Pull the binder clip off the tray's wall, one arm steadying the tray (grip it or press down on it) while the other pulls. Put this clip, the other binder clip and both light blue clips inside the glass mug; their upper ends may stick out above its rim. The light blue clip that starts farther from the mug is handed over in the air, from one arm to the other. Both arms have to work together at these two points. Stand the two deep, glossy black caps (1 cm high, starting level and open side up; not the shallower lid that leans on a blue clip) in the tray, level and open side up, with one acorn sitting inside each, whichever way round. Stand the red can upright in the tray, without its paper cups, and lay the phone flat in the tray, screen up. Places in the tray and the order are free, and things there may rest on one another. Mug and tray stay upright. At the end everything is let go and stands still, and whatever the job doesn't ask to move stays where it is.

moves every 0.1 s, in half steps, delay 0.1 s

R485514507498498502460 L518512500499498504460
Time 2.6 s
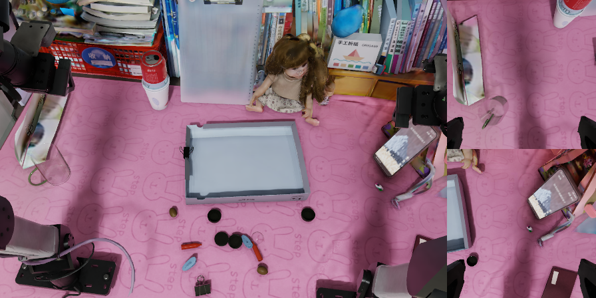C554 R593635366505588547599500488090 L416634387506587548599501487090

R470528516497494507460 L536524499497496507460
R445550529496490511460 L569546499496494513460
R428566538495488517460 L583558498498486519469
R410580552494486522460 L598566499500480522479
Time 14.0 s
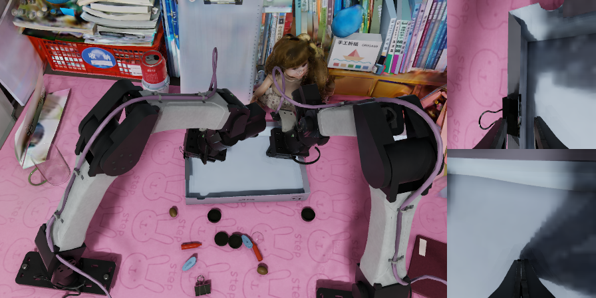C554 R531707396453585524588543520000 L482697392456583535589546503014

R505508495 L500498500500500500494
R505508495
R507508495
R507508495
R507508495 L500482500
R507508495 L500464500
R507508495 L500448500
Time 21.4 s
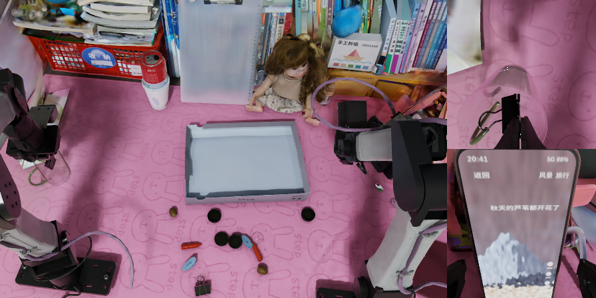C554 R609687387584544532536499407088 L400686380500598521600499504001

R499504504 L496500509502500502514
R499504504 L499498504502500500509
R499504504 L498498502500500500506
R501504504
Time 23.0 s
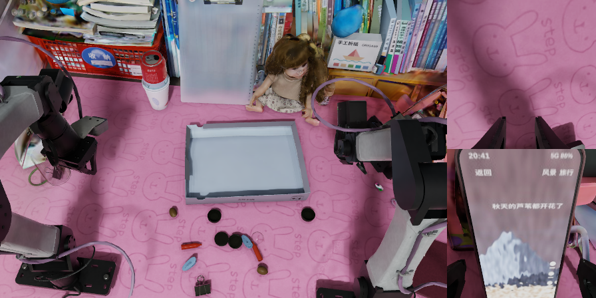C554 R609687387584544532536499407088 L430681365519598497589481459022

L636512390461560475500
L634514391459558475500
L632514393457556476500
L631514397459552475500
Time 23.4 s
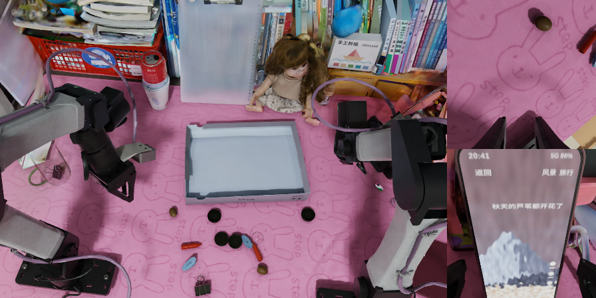C554 R609687387584544532536499407088 L452685349524593471565462434022

L632512403461552475500
L635506411462552473500
L632500423468546472500
L621498430470544471500
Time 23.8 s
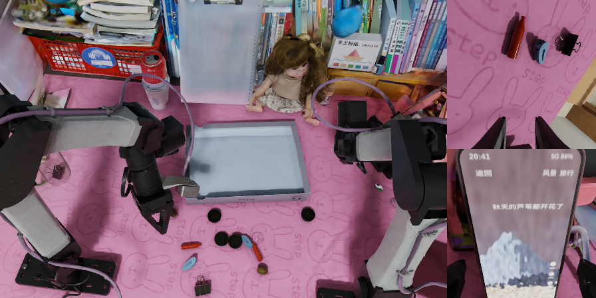C554 R609687387584544532536499407088 L471690334518582445539443427022

L593504435475532476500
L571510437480526481500
L546516444486514489500
L533516451490506492500
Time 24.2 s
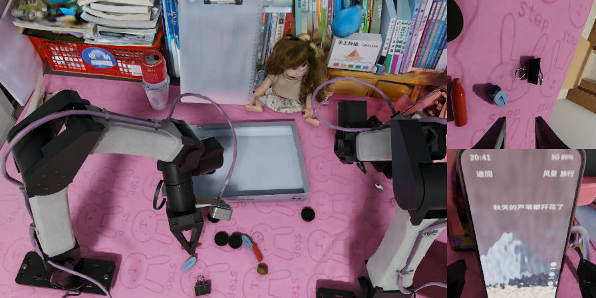C554 R609687387584544532536500407088 L485694324514574434519433429022

L520508468493500495500
L508502478494498499500
L504496487494498501500
L502494487494498503500
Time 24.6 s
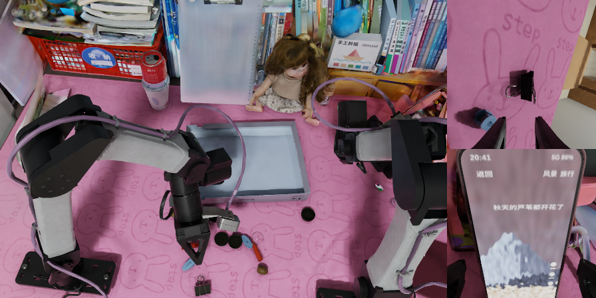C554 R609687387584544532536500407088 L488696321516573433514432429022

L500494488493498503500
L497494486493498505500
L497494486493500505500
L495494487493500505500
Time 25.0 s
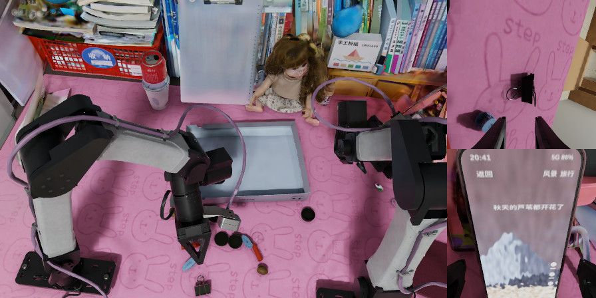C554 R609687387584544532536500407088 L489696321516573433514432429022

L495494487493500505500
L495494487493500505500
L495494487493500505500
L495494487493500505500
L497494486493500505500
R509506502 L495494487493500505500
R517510505 L495494487493500505500
R524512508 L496492489495500505500
R524512510 L496492489495500505500
R514508508 L496492489495500505500
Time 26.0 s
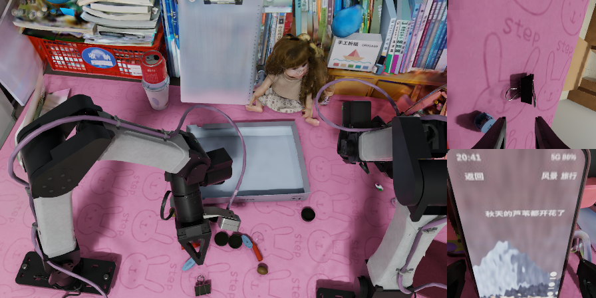C554 R612688388584544531535499406088 L489696321516573433514431429022

R505506505 L496492489495500505500
R499502504 L496492489495500505500
R498504500 L496494491494500503500
R498504498 L497494494
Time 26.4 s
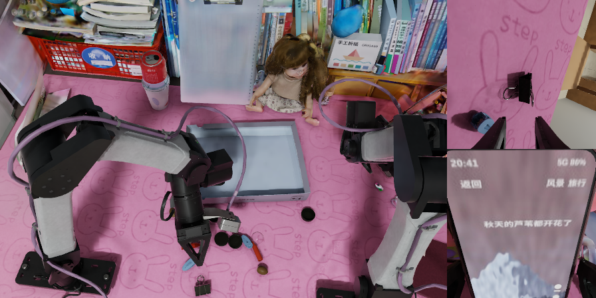C554 R614689389584544532535500406088 L488696320515572432515431430022

R498506498 L499496496
R498506498
R497506496
R497504496
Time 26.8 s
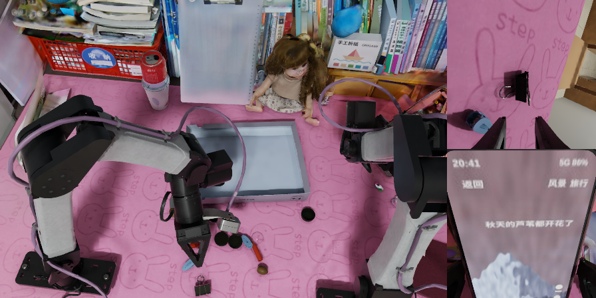C554 R614689389584544532536500407088 L488695319515571431516430431022

R497504496
R497504496
R497504496
R497504496
R497506496 L499504486
R497508494 L496510470
R497508494 L498522460
R497508493 L503530461
R498508492498500502478 L515528471505496493500
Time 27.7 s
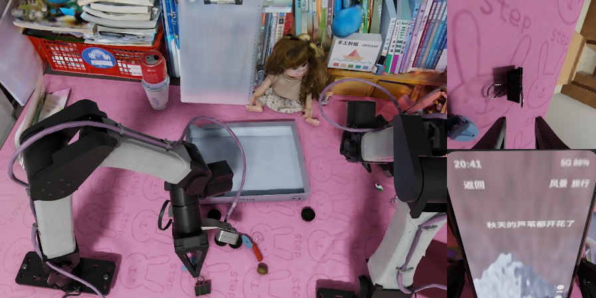C554 R614689389584544532536500407088 L486698314511570430517429432022

R498508492498500502478 L522528477506496491500
R498508492498500500488 L520518490504496489500
R497508493498500500491 L518510499504496489500
R498508492498500502491 L513504506502496491500
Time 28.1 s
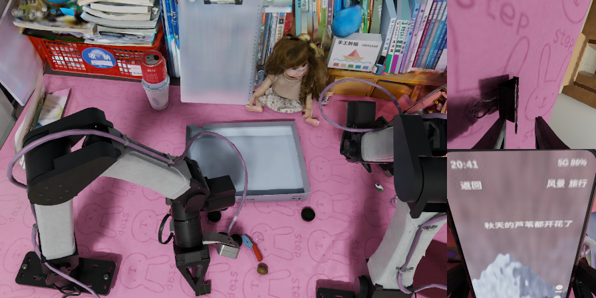C554 R614689389584544532536500407078 L487701309511571430517429431022

R498508492498500502490 L509502504503496493500
R489494488 L505502505503498495500
R479478486 L505502505503498495500
R467458478 L503502506503498495500
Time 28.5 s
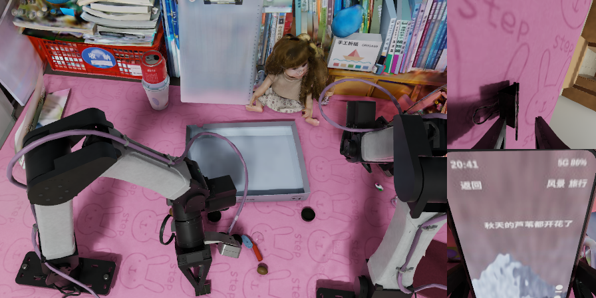C554 R614689389584544532536500407078 L488702309513571430517429431022

R454440474 L505502505503498493500
R443422478 L505502505503498493500
R438414484508502498490 L503502504503500493500
R438426486498496502490 L503500504503500495500
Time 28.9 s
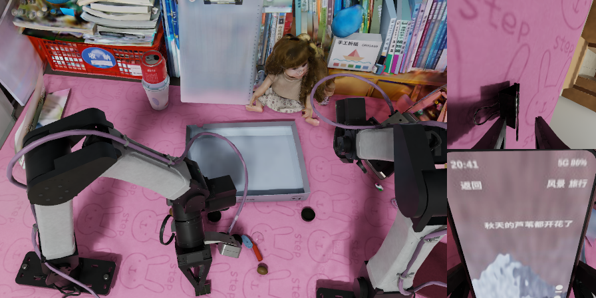C554 R605685387581548533540497408078 L488702309513571431517429431022

R444444482489488504490 L503500504
R433464482476478511490 L503500506
R417478490467466519490 L503500506503498495500
R391484497460456526490 L503500506
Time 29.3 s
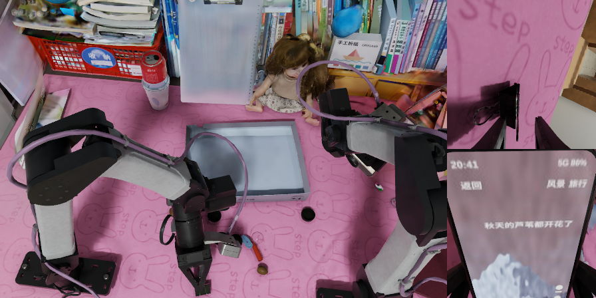C554 R594680386575555536548491413078 L488702309513571431517429431022

R378486499455448531490 L503500506503498495500
R371484497449444532490 L503500506503500493500
R368486493445442533490 L503500506503500493500
R368492491443440533490 L503500506503500493500
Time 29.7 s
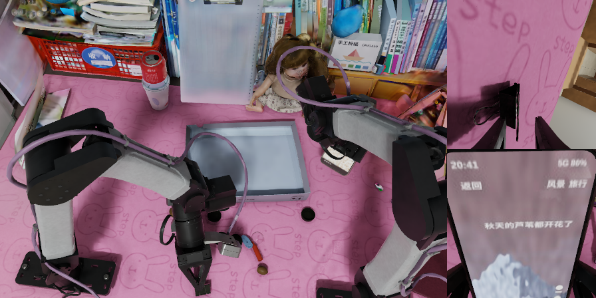C554 R575679389554574540571485431078 L488702309513571431518429431022

R367504485439438532490 L503500504503500493500
R368514479435438531490 L503500504503500493500
R365514477435436531490 L503500504503500495500
R371518476439438532490 L503500504503500495500
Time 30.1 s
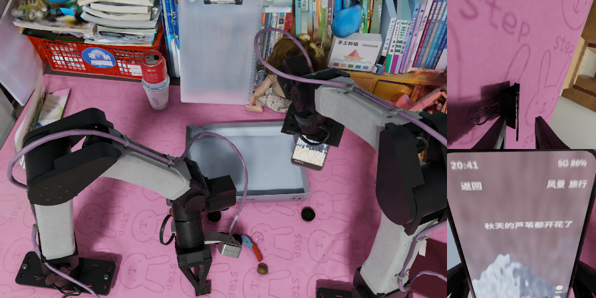C554 R554679391529591531590484460078 L488702309513571431518429431022

R377520473443440531490 L503500506503500493500
R398524469448446528490 L503500506503498493500
R415526470454452525490 L503500506503500495500
R437536469465464519490 L503500504503500495500
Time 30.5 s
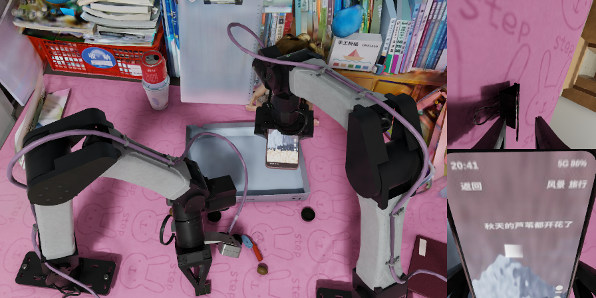C554 R536684392509599512599492490078 L488702309513571431518429431022

R452542473474474513490 L503500504503500493500
R466544474483484507490 L503500506503500493500
R476542480489490506490 L503500506503500493500
R485528485495494505490 L503500506503500493500
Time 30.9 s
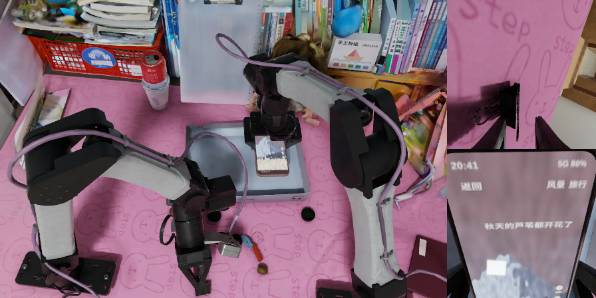C554 R530692390502600501600498502078 L488702309513571431518429431022

R491514487494496503490 L503500504503500493500
R492504489 L503500504503500495500
R494500489 L503500504503500493500
R494498489 L503500506503500493500
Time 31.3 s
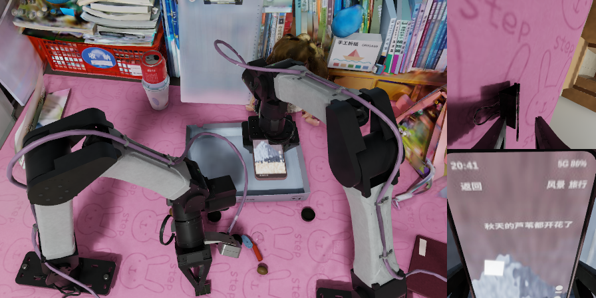C554 R529695390501600500600498503078 L488702309513571431518429431022

R494496489 L503500506503500493500
R494496489 L503500504503500495500
R494496489 L503500504503500493500
R494496489 L503500506503500493500
R494496489 L503500506503500493500
R496496489 L503500504503500495500
R496496489 L503500504503500495500
R496496489 L503500506503500493500
R496516489 L505500507503500493500
R496536489 L506500509503500495500
R496554491 L508500509503500493500
R498566490 L507500507503500493500
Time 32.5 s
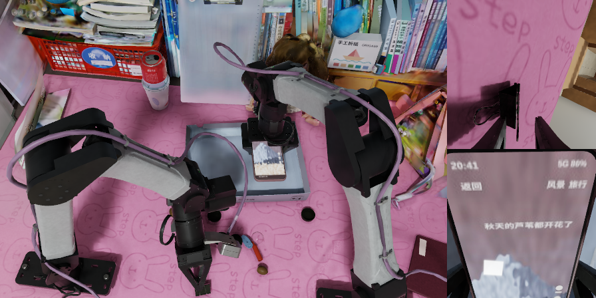C554 R529697390501600500600499504078 L488702309513571431518429431022

R497560494 L507500507503500493478
R495548497 L507500507503500493478
R494526501 L507500507503500493493
R494512501 L507500507503500493500
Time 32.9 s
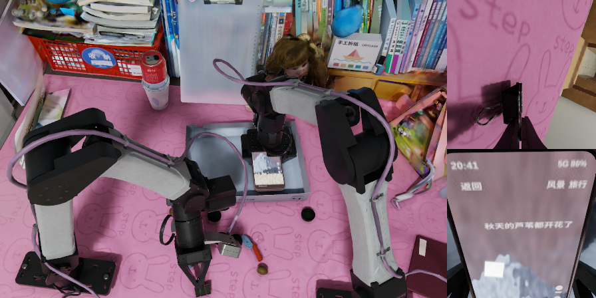C554 R529706389502600498600498504078 L488702309513571431518429431001

R495506497 L507500507503500495500
R497506494 L505500505
R497506494500500500514 L505478505
R498506492498500500513 L505456505
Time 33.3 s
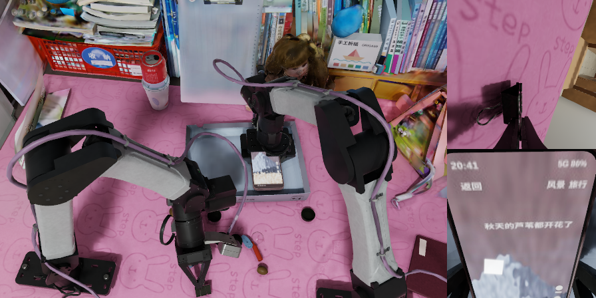C554 R529707390501600500600499504078 L488702309513571431517429431001

R500506490498500498510 L494426513
R502506487 L482400522506498497500
R502484487 L440410546515494503500
R502460487 L399432568523488512500
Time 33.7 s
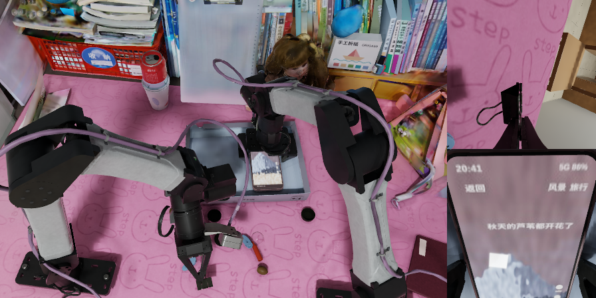C554 R528707390501600501600499504089 L489692311517571432516430431001

R503424485 L368458585529486521500
R502388487 L350474588530488527500
R520378457498488502500 L341482586530492529500
R538380425498478502500 L341482582532496528500
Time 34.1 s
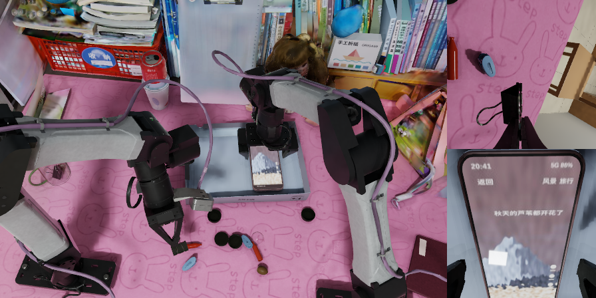C554 R528699390501600500600499504089 L474682326523580444528439425001

R567404383496464499500 L340480580532498528500
R583430362493454497500 L340478578530500529500
R590448352493448497500 L342474579530500529500
R590454356495446497500 L347470583530500527500
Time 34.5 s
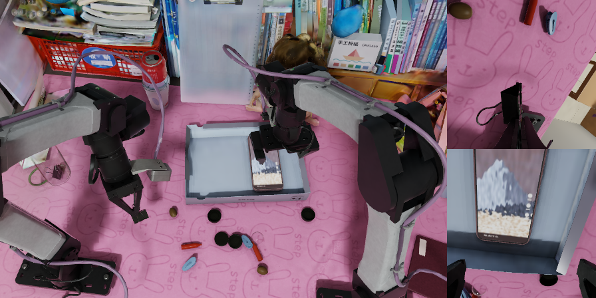C554 R537685374501600501598499521089 L453679342521589459542454422001

R581458370498448498500 L349466582532502526500
R575460382498450498500 L350466580530502527500
R561472403496458499500 L352466580528502527500
R551480419493466497500 L355468581527502525500
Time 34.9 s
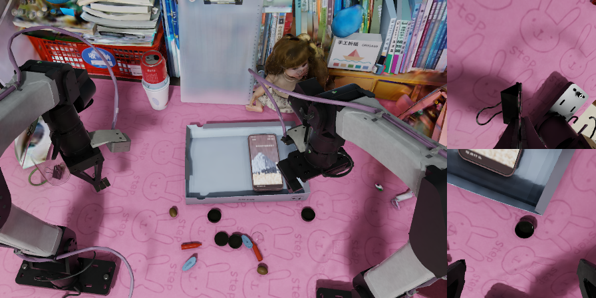C554 R549677356500600503590499544089 L431674357516596477553472420001

R532492445491476498500 L357472583523500526500
R521500463491486498500 L359472584523500526500
R512504475493492497500 L375480581525498524500
R510504478494498499500 L386488575525498524500
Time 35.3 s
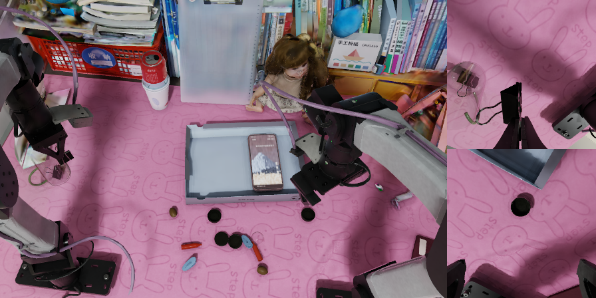C554 R553675350500600503584498554089 L411669370509599490560487421001

R508502480 L418510551518500519500
R509502482 L444526535511504514500
R508502480 L465522521506504511500
R509502482 L476518511502504510500
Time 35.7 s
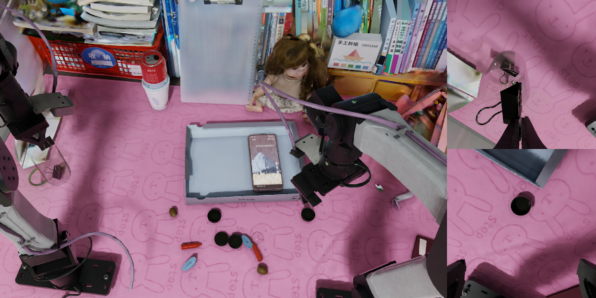C554 R553675350501600502584498555089 L401670378504600499562497422001

R508502480 L481510506500502510500
R507502482 L482508501500500508500
R506502480 L484508499498500509500
R507502482 L484508499498500509500
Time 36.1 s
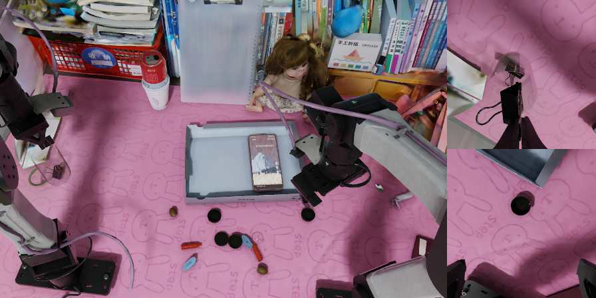C554 R553675350501600502584498555089 L400670379503600500561498421001

R507502482 L484508499498500509500
R507502482 L484508499498500509500
R507502482 L484508499498500509500
R507502482 L485508499497500507500
R507500482 L487506498499500506500
R504498487 L491506498
R501498494 L493502497
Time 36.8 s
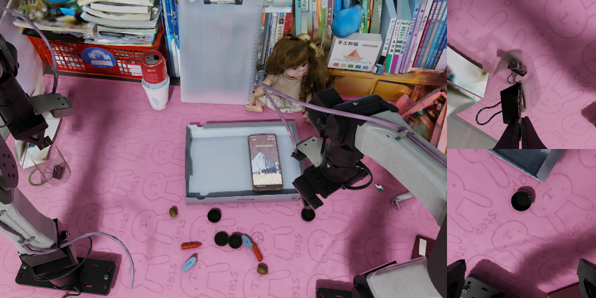C554 R554676348501600501584499554089 L399671379501600499561499421001

L493502497
L493500497
L493500497
L493500497
L493500497
L495500497
L496498499
hold
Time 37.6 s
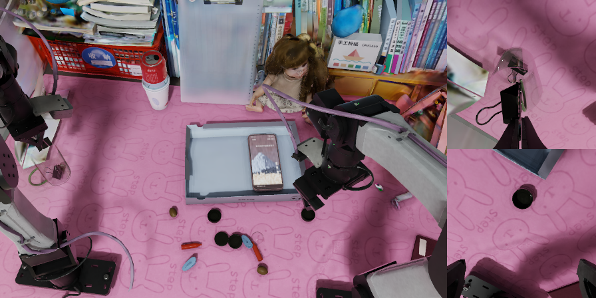C554 R554676347501600500584499554089 L398672379500600499561499421001

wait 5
L499512496
L499528494
L499546494
L498552498
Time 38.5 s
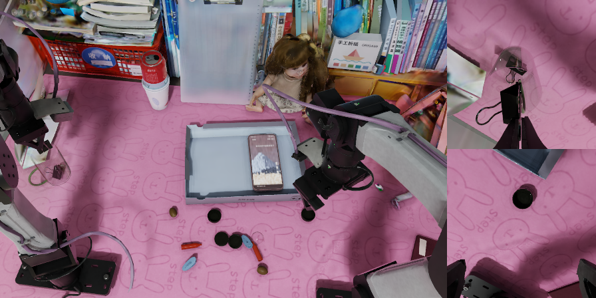C554 R554676347501600500584500554089 L398675378500600498561498421001

L497552507
L496552509
L496550511
L496548511
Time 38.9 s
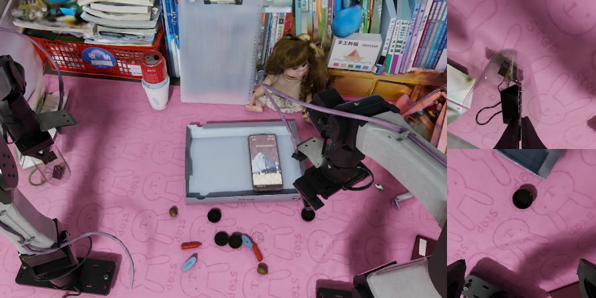C554 R554676347501600500584500554089 L398683377500600498561498421001

L498532511
L498520509
L499510506500500500514
L501510504498500500509
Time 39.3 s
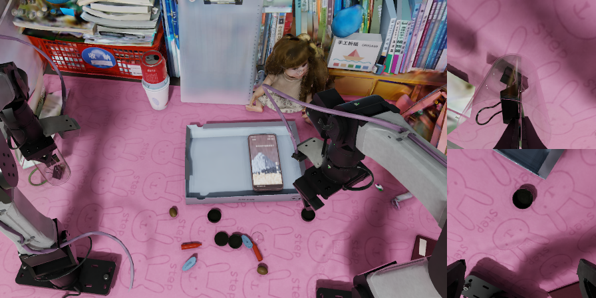C554 R554676347501600500584500554089 L398687378499600500561501421002

L500510500498500498505
L502508500
L502486500
L502462500
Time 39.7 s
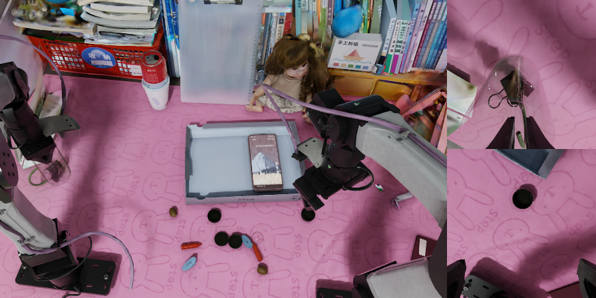C554 R554676347501600500584500554089 L397687378499600500561501421008

L518436488
L532418477
L577446444496496499525
L613476419495494497525
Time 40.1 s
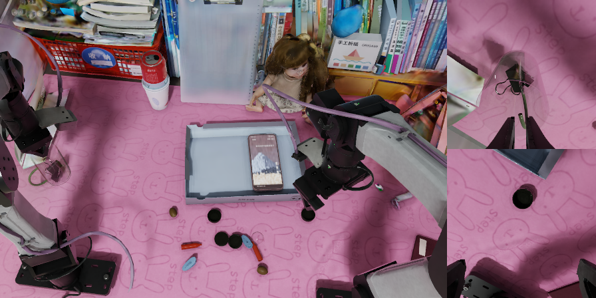C554 R554676347501600500584500554089 L399679378498600502561503421013

L636508400491490498514
L636522392489484496500
L631524399491480498500
L628524404496476499500
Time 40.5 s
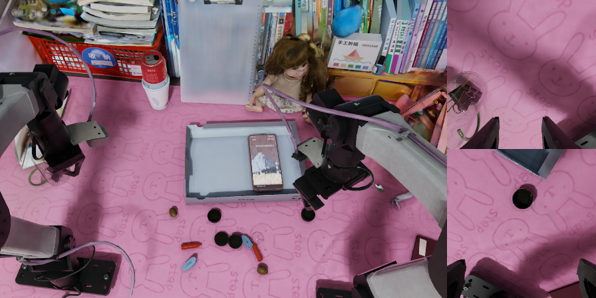C554 R554676347501600500584500554089 L421678365499600502558502418032

L626524404496472499500
L624524407496468499500
L623526409496464501500
L624526413498462500500
